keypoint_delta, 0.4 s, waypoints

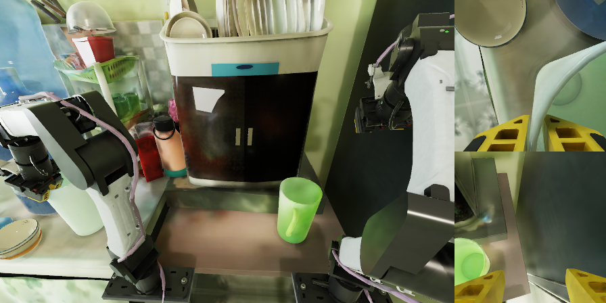R 343 207 437, 32 71 63, 95 -20 -26, 47. L -498 368 414, -31 94 12, 23 -5 97, 9. Camera 559, -2 52 86, 100 3 0

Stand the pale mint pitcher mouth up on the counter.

R500500500496501501504499498 L503503499500502491504501509
